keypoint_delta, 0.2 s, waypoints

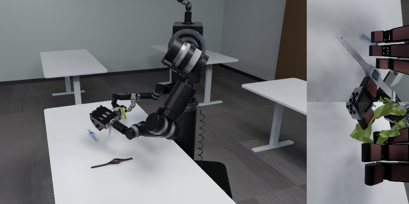R -232 786 1928, -24 14 -96, -88 38 28, 0, tips -24 94 154, -16 113 142, -21 96 85, -18 117 63. L -291 785 1771, 21 -4 98, 89 -40 -21, 31, tips -22 -99 157, -23 -141 156, -40 -148 123, -38 -167 96. Base. Camera 930, 0 34 94, 100 0 0

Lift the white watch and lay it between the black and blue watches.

R500500500500500500500500500t500500500i500500500m500500500r500500500 L514506513482465499494470499t500500500i500500500m500500500r500499500 B500500500
